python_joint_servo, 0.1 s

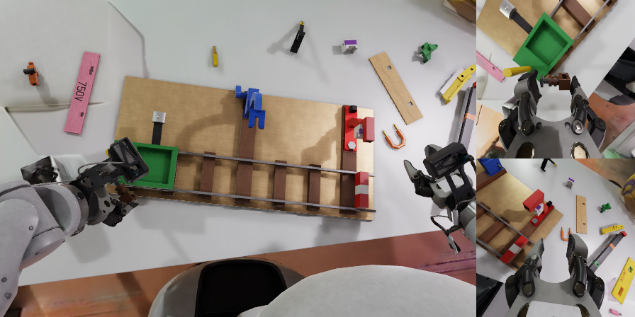R joints -135 -38 103 -130 -63 1 18, 332 -285 140, 78 28 -56, 46 -86 23, 45. L joints 127 -28 -106 -123 48 -32 -39, 271 310 113, 31 -39 -87, -82 -57 -4, 58. Camera 155 195 868, 23 -14 -96, -3 -99 14
right.servo_j([-2.358, -0.658, 1.799, -2.271, -1.093, 0.020, 0.318])
right.gripper.move(0.045)
left.servo_j([2.220, -0.494, -1.851, -2.141, 0.836, -0.556, -0.679])
left.gripper.move(0.058)

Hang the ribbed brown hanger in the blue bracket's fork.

right.servo_j([-2.452, -0.515, 2.018, -2.161, -1.086, -0.262, 0.246])
right.gripper.move(0.046)
left.servo_j([2.112, -0.524, -1.713, -2.220, 1.004, -0.496, -0.578])
left.gripper.move(0.017)
